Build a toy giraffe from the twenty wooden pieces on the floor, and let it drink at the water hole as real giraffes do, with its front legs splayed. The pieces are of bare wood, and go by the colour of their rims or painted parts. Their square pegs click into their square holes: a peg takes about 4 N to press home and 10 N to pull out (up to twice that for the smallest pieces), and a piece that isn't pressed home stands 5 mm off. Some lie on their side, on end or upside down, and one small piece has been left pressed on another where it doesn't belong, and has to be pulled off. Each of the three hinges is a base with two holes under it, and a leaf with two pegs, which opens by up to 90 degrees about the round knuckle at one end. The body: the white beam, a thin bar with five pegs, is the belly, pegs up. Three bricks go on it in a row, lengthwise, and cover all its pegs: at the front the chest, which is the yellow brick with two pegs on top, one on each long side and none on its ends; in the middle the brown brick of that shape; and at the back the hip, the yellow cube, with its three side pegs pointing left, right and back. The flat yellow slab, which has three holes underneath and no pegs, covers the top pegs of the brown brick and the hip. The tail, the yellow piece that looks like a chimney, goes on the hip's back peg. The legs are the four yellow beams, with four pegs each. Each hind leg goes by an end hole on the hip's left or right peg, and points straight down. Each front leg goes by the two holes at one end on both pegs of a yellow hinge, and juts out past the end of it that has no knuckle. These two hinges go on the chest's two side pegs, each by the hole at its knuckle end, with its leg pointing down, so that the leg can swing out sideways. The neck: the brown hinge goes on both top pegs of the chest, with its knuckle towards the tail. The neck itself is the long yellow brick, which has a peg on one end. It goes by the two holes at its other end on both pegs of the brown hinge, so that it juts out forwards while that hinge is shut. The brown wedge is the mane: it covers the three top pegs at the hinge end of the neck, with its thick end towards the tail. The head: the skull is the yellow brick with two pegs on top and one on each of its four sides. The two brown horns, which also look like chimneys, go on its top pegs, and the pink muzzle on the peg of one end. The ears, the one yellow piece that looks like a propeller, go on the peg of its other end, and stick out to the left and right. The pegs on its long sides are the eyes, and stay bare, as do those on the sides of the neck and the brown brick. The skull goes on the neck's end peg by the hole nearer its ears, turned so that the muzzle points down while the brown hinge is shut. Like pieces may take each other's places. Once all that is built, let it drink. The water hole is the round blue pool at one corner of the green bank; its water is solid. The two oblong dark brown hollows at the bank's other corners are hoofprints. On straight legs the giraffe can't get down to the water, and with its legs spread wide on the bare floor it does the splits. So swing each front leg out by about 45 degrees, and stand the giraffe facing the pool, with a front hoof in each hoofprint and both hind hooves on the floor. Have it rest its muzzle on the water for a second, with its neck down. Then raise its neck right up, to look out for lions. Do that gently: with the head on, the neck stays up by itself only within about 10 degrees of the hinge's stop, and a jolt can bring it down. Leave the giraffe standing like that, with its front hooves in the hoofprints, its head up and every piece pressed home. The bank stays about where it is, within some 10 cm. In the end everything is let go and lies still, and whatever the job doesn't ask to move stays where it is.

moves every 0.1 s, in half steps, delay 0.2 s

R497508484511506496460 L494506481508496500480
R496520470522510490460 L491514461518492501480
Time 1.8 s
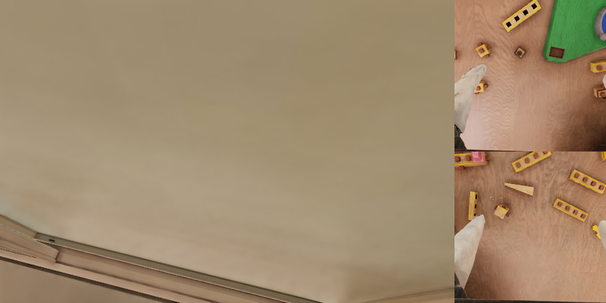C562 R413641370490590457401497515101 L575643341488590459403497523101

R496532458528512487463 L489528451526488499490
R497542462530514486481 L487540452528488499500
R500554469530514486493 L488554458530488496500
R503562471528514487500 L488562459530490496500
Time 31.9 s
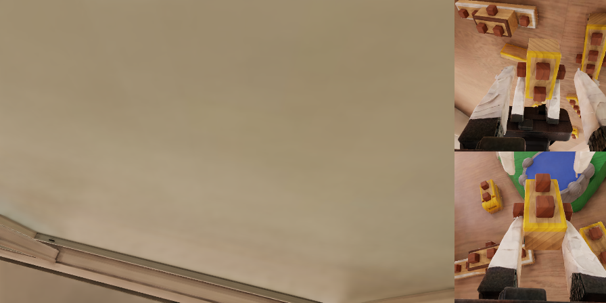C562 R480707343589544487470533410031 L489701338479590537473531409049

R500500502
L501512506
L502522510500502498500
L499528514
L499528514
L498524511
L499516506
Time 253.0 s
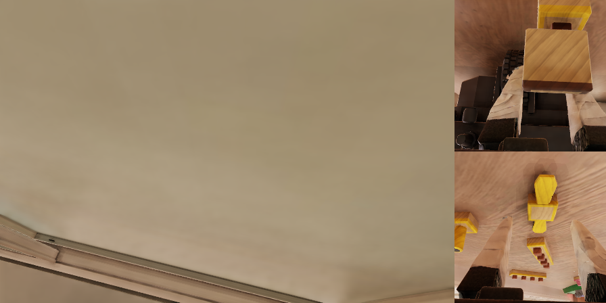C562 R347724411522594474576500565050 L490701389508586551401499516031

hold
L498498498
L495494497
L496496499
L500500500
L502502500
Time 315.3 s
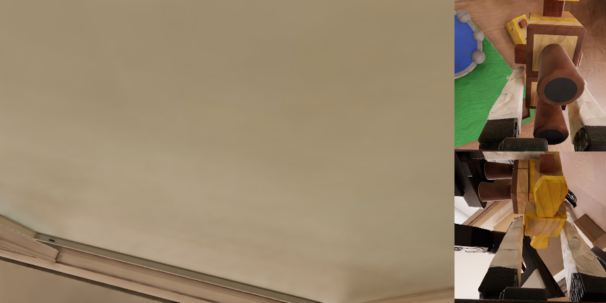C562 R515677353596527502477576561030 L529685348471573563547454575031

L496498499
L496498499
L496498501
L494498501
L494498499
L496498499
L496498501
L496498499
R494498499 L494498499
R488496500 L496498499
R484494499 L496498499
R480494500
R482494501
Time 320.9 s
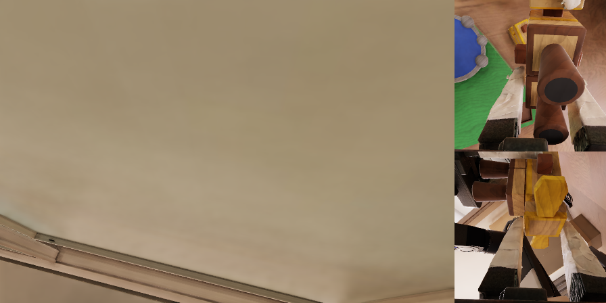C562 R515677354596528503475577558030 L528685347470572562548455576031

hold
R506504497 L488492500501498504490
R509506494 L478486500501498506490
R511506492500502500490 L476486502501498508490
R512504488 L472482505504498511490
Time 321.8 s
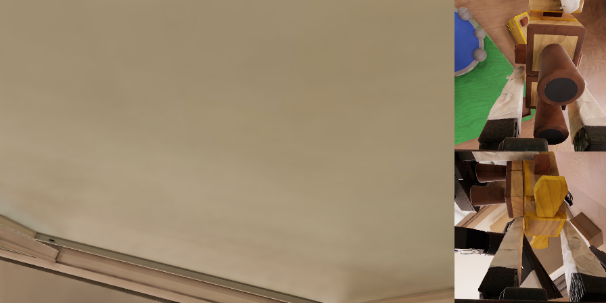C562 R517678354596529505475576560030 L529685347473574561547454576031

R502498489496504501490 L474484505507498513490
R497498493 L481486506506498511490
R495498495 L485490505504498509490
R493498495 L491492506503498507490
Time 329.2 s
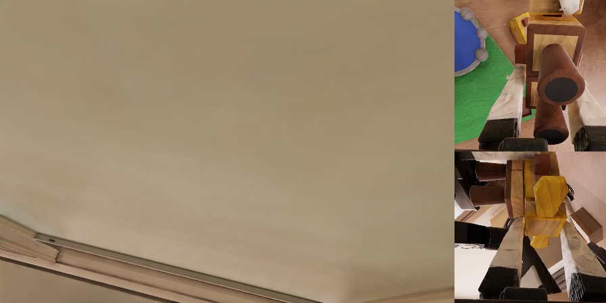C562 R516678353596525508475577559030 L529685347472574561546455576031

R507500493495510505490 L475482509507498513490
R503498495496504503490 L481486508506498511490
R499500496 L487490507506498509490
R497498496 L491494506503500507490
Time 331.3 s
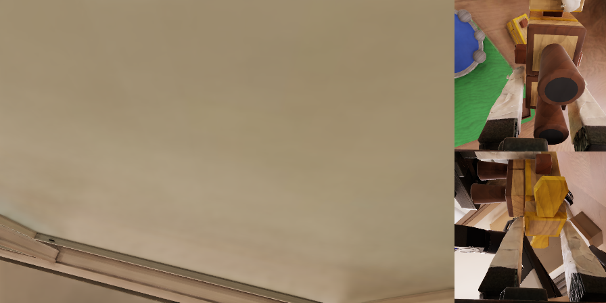C562 R517678353596528505475576560030 L529685347472573562547454575031

R510506486496504501490 L466480504503496514490
R510504486494504501490 L466480504505496513490
R510504488494504501490 L466480504505496515490
R510504488496504501490 L466480504505496515490
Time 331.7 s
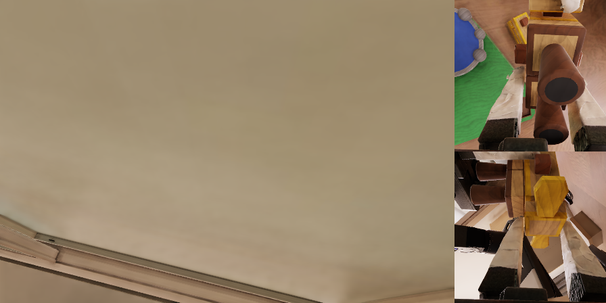C562 R517678353596528505475576560030 L529685347472574562547454576031

R510504488496504501490 L466480504505496515490
R510504488496504501490 L466480504505496515490
R510504488494504501490 L466480504505496515490
R510504488494504501490 L466480504505496515490
R510504488496504501490 L464480505505496515490
R508504488 L464480505505496515490
R510504488496504501490 L464480505505496515490
R510504488496504501490 L464480505505496515490
R510504488494504501490 L466480504505496515490
R508504488494504501490 L464480505505496515490
R508504488 L464480505505496515490
R508504488 L464480505505496515490
R508504488 L464480505505496515490
R508504488 L464480505505496515490
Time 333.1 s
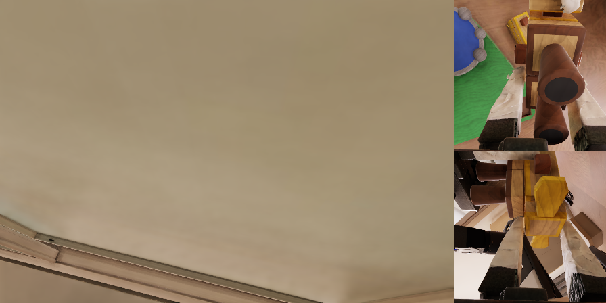C562 R517678353596528505475576560030 L529685347472574562547454576031

R506506487493502493490 L464480505505496515490
R504508487489500486490 L464480505505496515490
R508504488490506492490 L466480504505496515490
R513502492492512501490 L468482504505496515490
R511500492496508509490 L469480506505496515490
R509498492498502513490 L469480508505496513490
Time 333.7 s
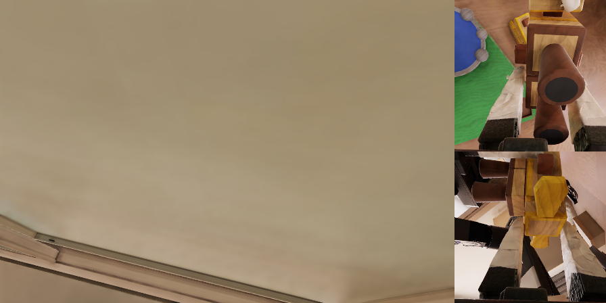C562 R516678353597523503480579557030 L529685347472574561546455576031

R506502489502496510490 L469480508505496513490
R504504487503492504490 L469480506507498513490
R506506487499492496490 L471480506507498513490
R506506491496496491490 L471482506505498513490
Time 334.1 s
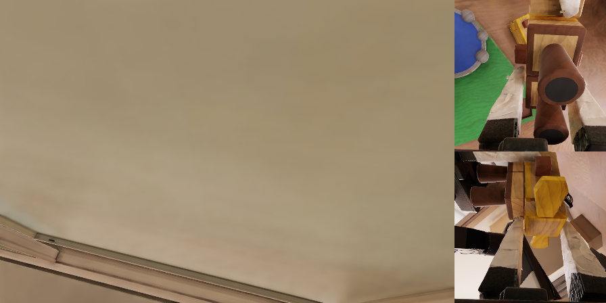C562 R517678353596528505475577559030 L528685347471574561547455576031

R507506493492502491490 L471482508505496513490
R509506494490508492490 L471482508505496513490
R509502494492508500490 L471482508505498513490
R511498494497506507490 L471480508505498515490
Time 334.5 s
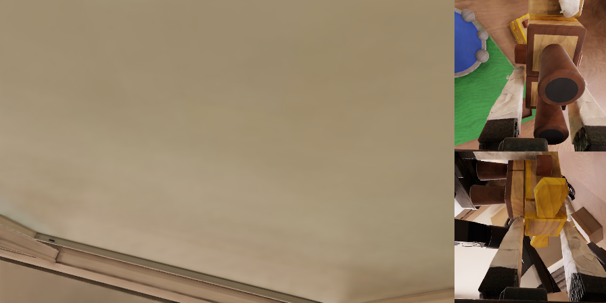C562 R516678353597523507477578558030 L528685346472574561546455576031

R509496494499502506490 L473480507507498513490
R509498494 L473482507507496513490
R509500492 L473482507505496513490
R509500492 L473482507505498513490
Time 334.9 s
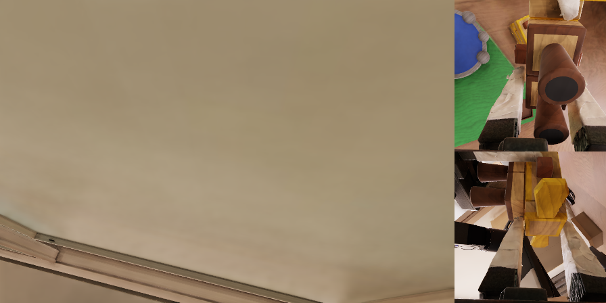C562 R517678353597525505477578558030 L528685346471573561547455576031

R509500492 L472482505505496513490
R509500492 L472482505505496513490
R509500492 L472482505505498513490
R509500492 L472482505504498511490
R509500492 L472482505504496511490
R509500492 L473482507505498513490
R509500492 L473482507505498513490
R509500492 L472482505504496511490
R509500492 L472482505504496511490
R505502493 L480488504504498509490
R503502495 L487492505503498507490
R501502496 L493496503503500504490
R501502496500500500490 L496498503
R500502498 L501500504502500500490
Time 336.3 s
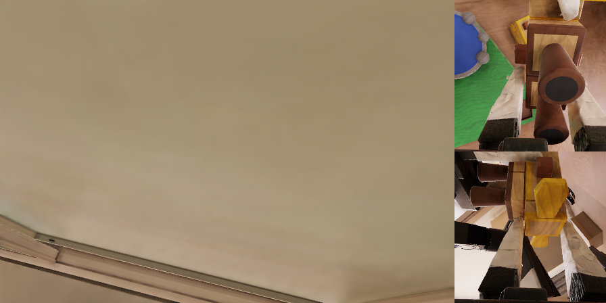C562 R517678353597525505477578558030 L528685347471573561547455576031

L505502503
R500500500 L508504500499500496490
R498502500 L508506500
L506504501
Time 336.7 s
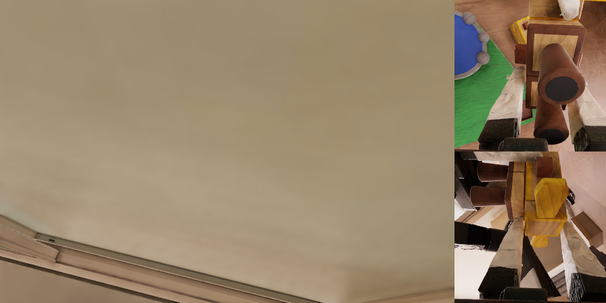C562 R517678353597525505477578558030 L528685346470573562547455576031

L506502501
L506502501
L506502501
L506502501
L506502501
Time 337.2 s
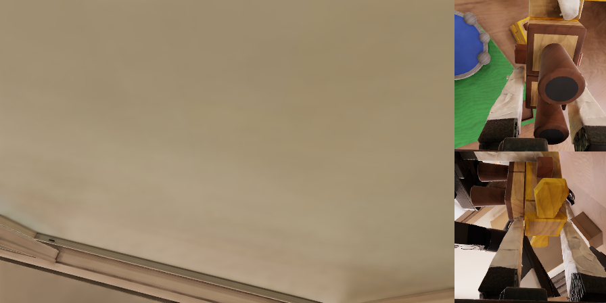C562 R517678352597525505477578558030 L528685346470573561547455576031

L506502501
L506502501
L506502501
L504502501
L504502501
L504502501
L504502501
L504502501
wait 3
R500500500500500500516 L502500500
R500502500500500500516 L500500500
R486496501500500500513 L496500499505490495490
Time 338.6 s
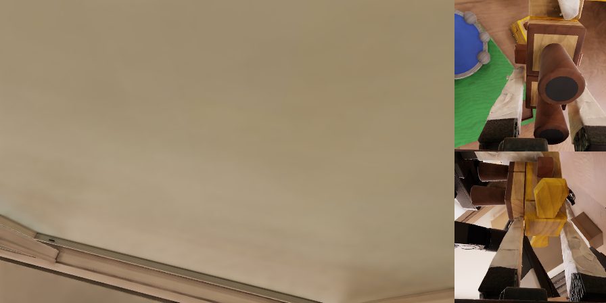C562 R517678352597524505477579557031 L528685346470573561547455576031

R476482502 L474498493510476500490
R452480503500500502500 L470500491517462495490
R436480498500502508500 L472502491522454486490
R433504498507508525505 L471504489524452485490
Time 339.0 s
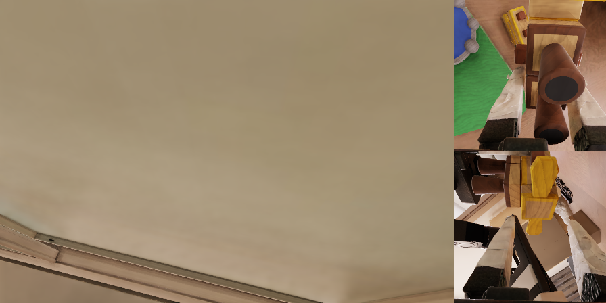C562 R512679354596526506476578558045 L531686348472572563535446577031

R434526496511512539505 L471504487526452485490
R436540498513514546500 L471506487526454485490
R439546499514516550500 L471504487528454485490
R441546501514518550500 L471504489530456484490
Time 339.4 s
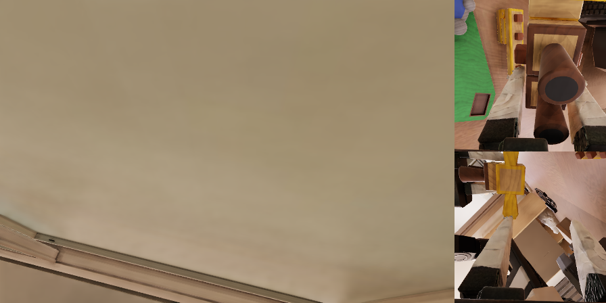C562 R499683354589546503463568564049 L530687347464566566499429571031

R441546501514518550500 L473506489530458484490
R443546503511520549500 L473506489532458484490
R448548506509520549500 L473504489531458482490
R447550508509520549500 L473504489533460482490
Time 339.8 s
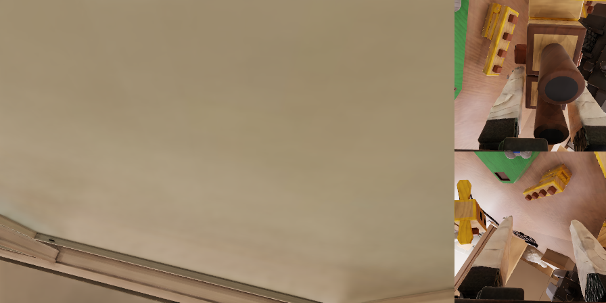C562 R485694354565576499450543575049 L529688346455559568466419548031

R445554508507522550500 L471504487534462483490
R445556508505524550500 L473506487534462483490
R449556508503524548500 L473504489535462483490
R450558505501524549500 L473504489537464483490
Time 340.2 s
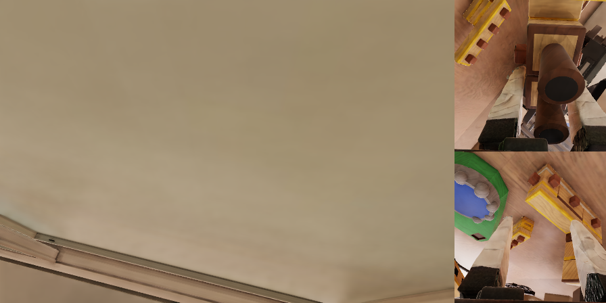C562 R471705355531595496452519585049 L527689346448551568441421514031

R449558508501524549500 L473504489538466485490
R459558510499520539500 L475506488538466485490
R469558510498516531500 L475506488539468482490
R487548508499510516500 L475506488541470482490
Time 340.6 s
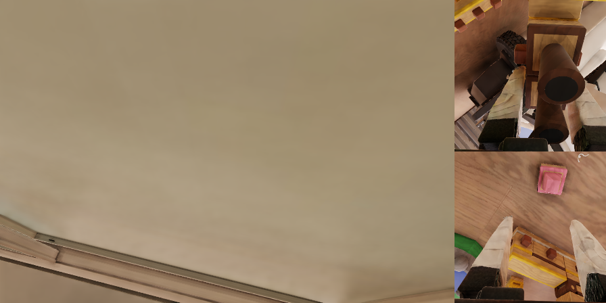C562 R459716356495600494463503593049 L526691345440543568428435477031

R503538506501504504500 L473504489542470484490
R508520500 L475506488542470484490
R510508498 L475506488542472484490
R510500498 L477506488544474484490
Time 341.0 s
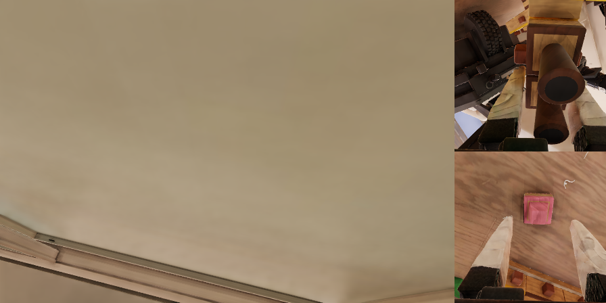C562 R455724357483598495468499595049 L524692344434533567425462445031

R510500498 L478504490544476484490
R510500498 L478506490546476483490
R510500498 L475504488546476483490
R508500499 L478506490537482489490
